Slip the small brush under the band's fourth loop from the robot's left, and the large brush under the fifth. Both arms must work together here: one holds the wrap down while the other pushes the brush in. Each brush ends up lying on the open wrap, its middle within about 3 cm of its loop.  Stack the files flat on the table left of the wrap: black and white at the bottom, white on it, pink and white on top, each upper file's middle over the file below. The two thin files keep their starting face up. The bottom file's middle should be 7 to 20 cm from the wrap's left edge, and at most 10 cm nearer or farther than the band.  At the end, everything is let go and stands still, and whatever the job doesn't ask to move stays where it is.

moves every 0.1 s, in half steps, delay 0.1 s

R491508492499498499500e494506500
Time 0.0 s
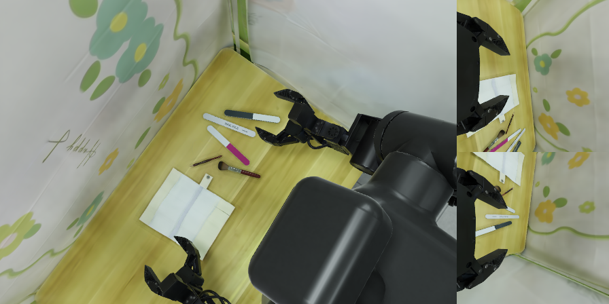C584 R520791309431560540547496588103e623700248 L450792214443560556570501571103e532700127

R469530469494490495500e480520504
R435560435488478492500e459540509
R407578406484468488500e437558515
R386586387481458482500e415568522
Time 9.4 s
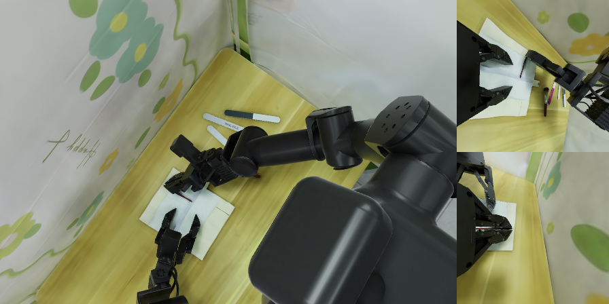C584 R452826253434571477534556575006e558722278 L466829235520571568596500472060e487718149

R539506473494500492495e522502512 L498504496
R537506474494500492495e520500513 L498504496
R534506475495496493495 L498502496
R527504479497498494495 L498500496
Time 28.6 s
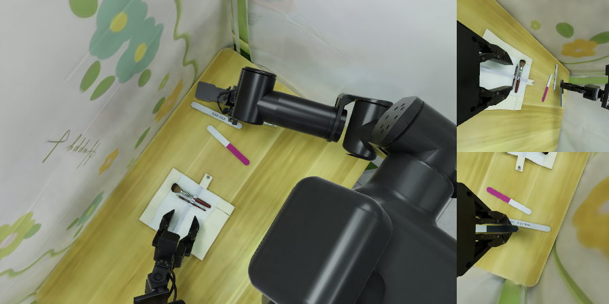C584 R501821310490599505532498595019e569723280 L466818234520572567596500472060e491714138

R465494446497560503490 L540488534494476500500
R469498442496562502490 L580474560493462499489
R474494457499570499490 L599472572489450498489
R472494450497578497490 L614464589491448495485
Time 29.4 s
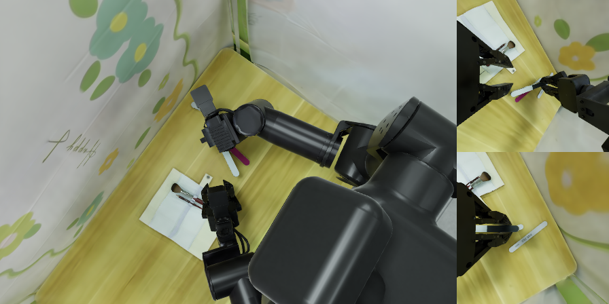C584 R488818292495599511593501536019e567724268 L492811259485580558597500525043e522718150

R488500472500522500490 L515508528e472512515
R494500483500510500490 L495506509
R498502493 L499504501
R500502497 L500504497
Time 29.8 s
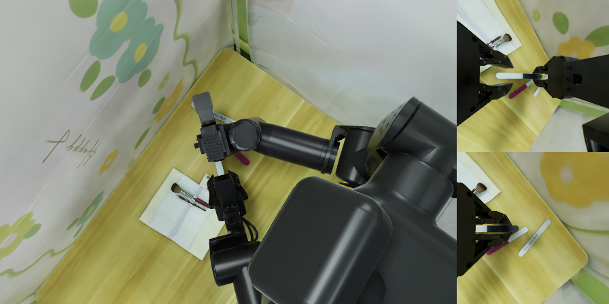C584 R486818289496599511596500527019e567724267 L493812263484580558596500526042e521720154

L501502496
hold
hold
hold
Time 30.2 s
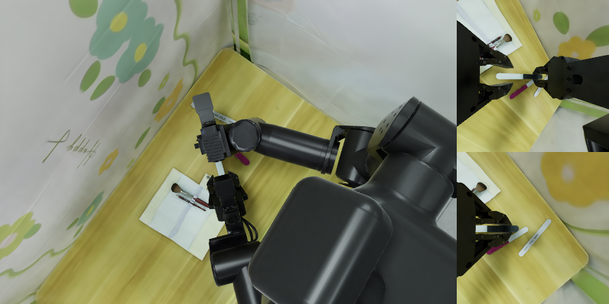C584 R486819288497599511596500527019e567724267 L493812263484580558597500526042e521720154

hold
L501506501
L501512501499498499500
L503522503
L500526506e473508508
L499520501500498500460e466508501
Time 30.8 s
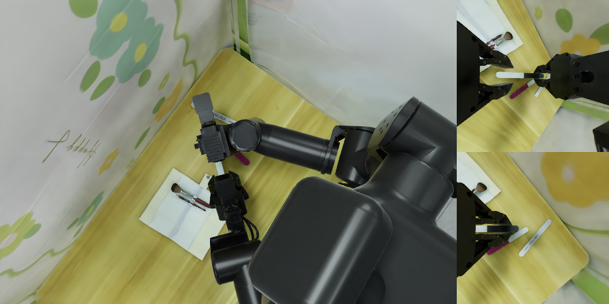C584 R486819288497599511596500527019e567724267 L494815263484581557596499527042e521720155

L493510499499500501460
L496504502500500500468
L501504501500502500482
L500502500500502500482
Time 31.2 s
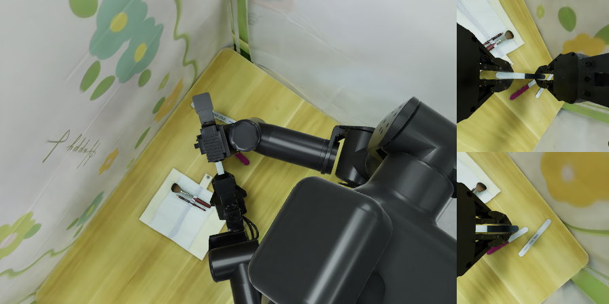C584 R486819289497599511596500526019e567724267 L494817263484581557596500528018e517721155

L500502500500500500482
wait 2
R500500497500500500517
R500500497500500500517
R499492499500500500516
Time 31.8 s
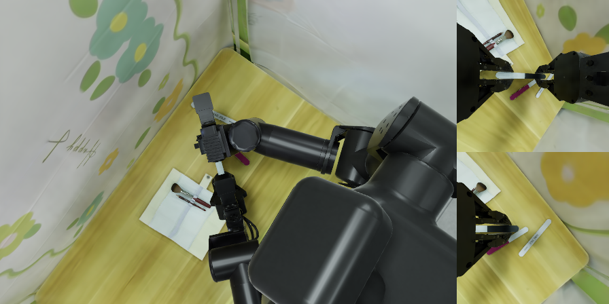C584 R486818288496599511596501527029e567724268 L494817263484581557596500528018e516721155

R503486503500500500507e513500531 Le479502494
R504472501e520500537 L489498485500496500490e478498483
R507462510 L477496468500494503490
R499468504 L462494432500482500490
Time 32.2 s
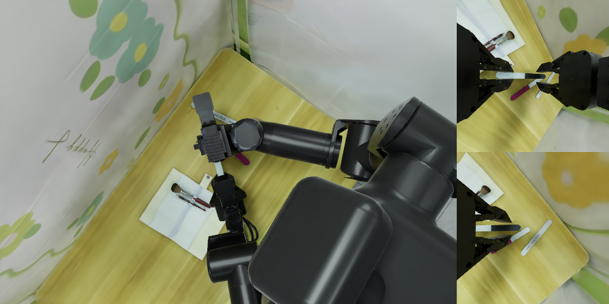C584 R486814287496599510596501527035e569724271 L493817262483581557596500529018e515721152

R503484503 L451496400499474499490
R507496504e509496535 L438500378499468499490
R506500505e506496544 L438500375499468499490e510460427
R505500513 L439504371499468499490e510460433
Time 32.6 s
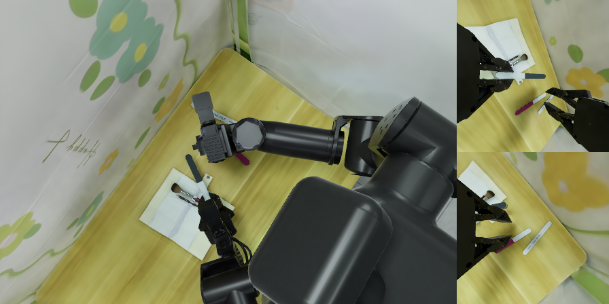C584 R486811287496599510596501526035e571724274 L480815241471580552587499549018e518715140

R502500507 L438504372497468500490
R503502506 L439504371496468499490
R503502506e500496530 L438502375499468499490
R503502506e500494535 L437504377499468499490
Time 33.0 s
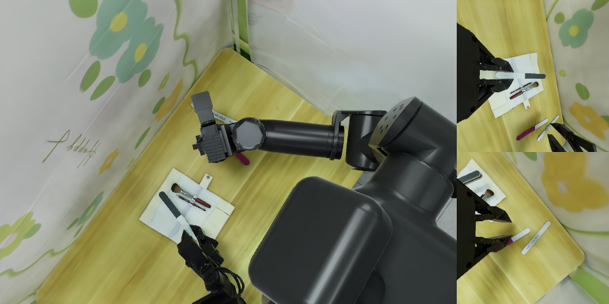C584 R486811287496599510597502526035e571723277 L466815217460580545574499567018e521708131

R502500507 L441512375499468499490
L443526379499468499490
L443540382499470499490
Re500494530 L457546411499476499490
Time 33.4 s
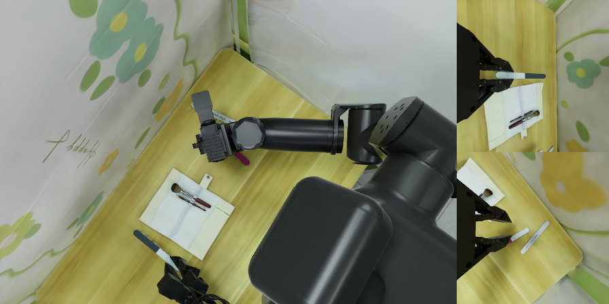C584 R486811287496599511596501527035e571723281 L454819194452580536559499581018e523705127

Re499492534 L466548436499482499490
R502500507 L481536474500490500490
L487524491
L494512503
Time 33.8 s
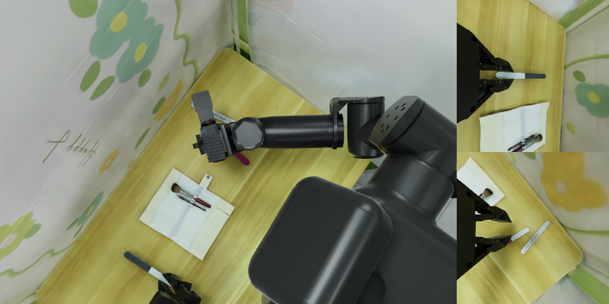C584 R486811288496599511596501527035e571722284 L449827185450581531553501585018e523707130

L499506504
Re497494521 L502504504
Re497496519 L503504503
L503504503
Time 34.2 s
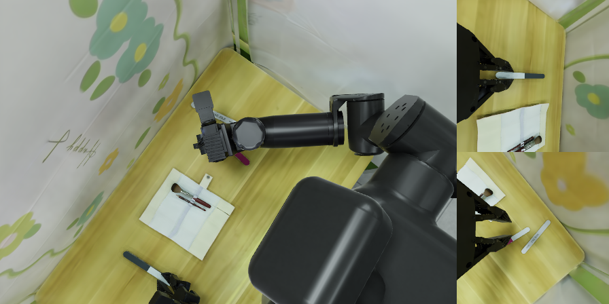C584 R487811288496599511596501527035e571722285 L449827185449580531553500585018e522707131

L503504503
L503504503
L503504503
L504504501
